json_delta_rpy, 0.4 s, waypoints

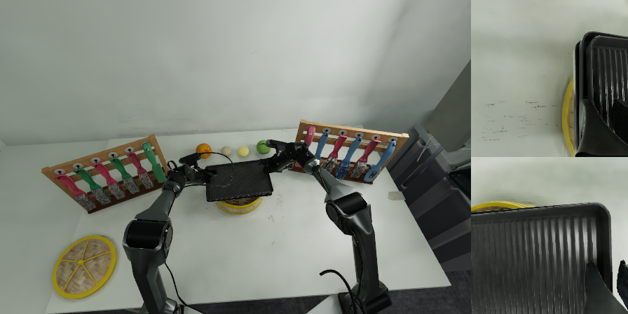R 501 -78 100, 28 34 -90, 3 -94 -34, 18. L 474 180 105, 47 -29 -83, 3 -94 35, 18. Camera -71 74 926, 62 -2 -79, -6 -100 -2

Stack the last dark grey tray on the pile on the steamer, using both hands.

{"right": {"position": {"x": -5.2, "y": -0.2, "z": 1.7}, "rotation": {"roll": -0.4, "pitch": 0.6, "yaw": 1.1}, "grip": 0.20}, "left": {"position": {"x": -0.4, "y": 5.0, "z": -0.3}, "rotation": {"roll": -0.4, "pitch": 0.5, "yaw": 1.6}, "grip": 0.19}}
